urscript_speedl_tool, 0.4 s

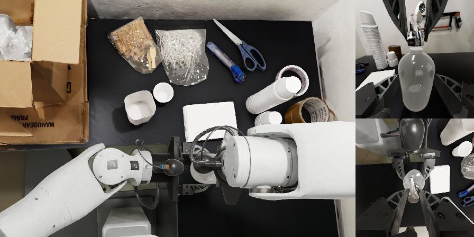R 201 768 20, 0 100 -1, 4 1 100, 26. L 204 846 19, 97 24 -1, -1 0 -100, 69. Camera 921, 14 98 16, 99 -14 0

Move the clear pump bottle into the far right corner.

speedl(in_tool([0.000, 0.000, 0.000, 0.00, 0.00, 0.00]), a=5) # right
rq_move(255) # right
speedl(in_tool([0.013, 0.002, -0.044, 0.00, -0.01, 0.00]), a=5) # left
rq_move(1) # left
